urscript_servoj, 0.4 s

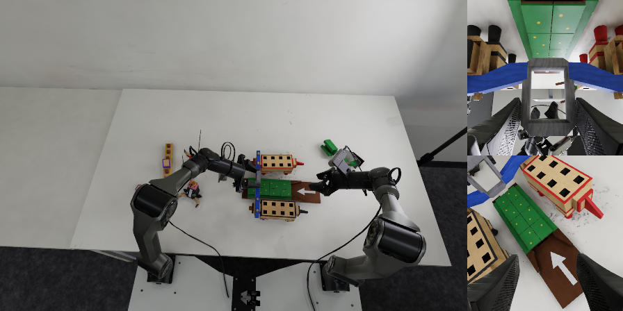R joints -22 91 -50 50 65 -95, 299 -247 127, 25 64 -73, 77 -59 -25, 59. L joints -24 108 -67 -72 53 -66, 304 -25 121, -2 -82 -58, 100 -3 0, 54. Camera -81 34 996, 48 3 -88, 4 -100 -1
servoj([-0.3801, 1.5803, -0.8684, 0.8779, 1.1313, -1.6600]) # right
rq_move(104) # right
servoj([-0.4144, 1.8916, -1.1623, -1.2481, 0.9265, -1.1511]) # left
rq_move(118) # left

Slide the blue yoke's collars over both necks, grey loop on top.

rq_move(103) # right
servoj([-0.4148, 1.8923, -1.1641, -1.2468, 0.9265, -1.1535]) # left
rq_move(44) # left
